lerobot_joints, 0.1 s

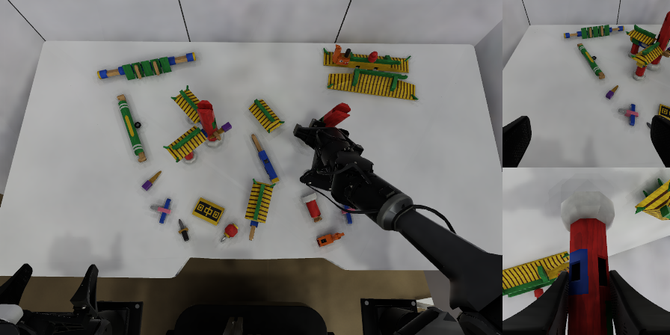R joints 31 98 -56 -68 23 -72, 409 -151 104, 72 3 -69, 22 94 27, 30. L joints -1 1 -31 1 62 -1, 111 307 214, 87 -2 -50, -1 -100 1, 100. Camera 121 4 750, 29 0 -96, 0 -100 0
{"right_j1.pos": 30.8, "right_j2.pos": 97.6, "right_j3.pos": -56.1, "right_j4.pos": -68.0, "right_j5.pos": 23.2, "right_j6.pos": -71.9, "right_grip.pos": 30, "left_j1.pos": -1.1, "left_j2.pos": 1.4, "left_j3.pos": -30.9, "left_j4.pos": 1.0, "left_j5.pos": 62.4, "left_j6.pos": -1.2, "left_grip.pos": 100}

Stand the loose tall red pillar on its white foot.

{"right_j1.pos": 34.2, "right_j2.pos": 100.7, "right_j3.pos": -58.7, "right_j4.pos": -69.0, "right_j5.pos": 29.2, "right_j6.pos": -83.3, "right_grip.pos": 0, "left_j1.pos": -1.1, "left_j2.pos": 1.4, "left_j3.pos": -30.9, "left_j4.pos": 1.0, "left_j5.pos": 62.4, "left_j6.pos": -1.2, "left_grip.pos": 100}
